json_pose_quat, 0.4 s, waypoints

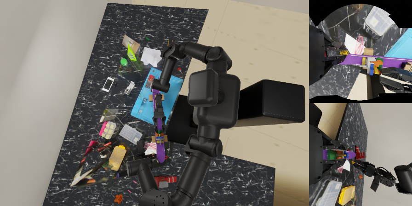R 212 201 133, -26 93 -27, 96 27 0, 34. L 221 377 94, -33 -12 -93, -87 -34 35, 19. Camera 245 211 1259, 4 -19 -98, -98 -21 0
{"right": {"position": [0.212, 0.201, 0.133], "rotation": [0.482, -0.481, -0.636, -0.364], "gripper": 0.034}, "left": {"position": [0.221, 0.377, 0.094], "rotation": [0.147, 0.813, -0.554, -0.105], "gripper": 0.019}}

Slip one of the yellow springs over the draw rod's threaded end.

{"left": {"position": [0.180, 0.333, 0.118], "rotation": [0.205, 0.774, -0.580, -0.150], "gripper": 0.012}}
